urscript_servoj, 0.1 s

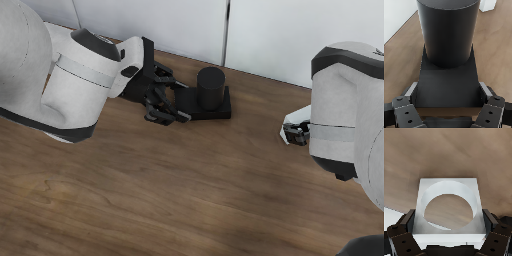R joints 4 24 7 -120 83 161 23, 641 -124 56, 45 46 -77, -70 71 1, 69. L joints 6 31 -7 -116 -78 136 89, 628 127 26, 28 -72 -64, -93 -37 0, 63. Camera 110 -61 833, 49 16 -86, 31 -95 0
servoj([0.0622, 0.4105, 0.1267, -2.1028, 1.4545, 2.8040, 0.3952]) # right
rq_move(47) # right
servoj([0.1056, 0.5328, -0.1183, -2.0278, -1.3606, 2.3786, 1.5534]) # left
rq_move(66) # left

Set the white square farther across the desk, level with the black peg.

servoj([0.0619, 0.4184, 0.1272, -2.0951, 1.4587, 2.8043, 0.3895]) # right
rq_move(167) # right
servoj([0.1070, 0.5439, -0.1190, -2.0215, -1.3646, 2.3797, 1.5621]) # left
rq_move(186) # left
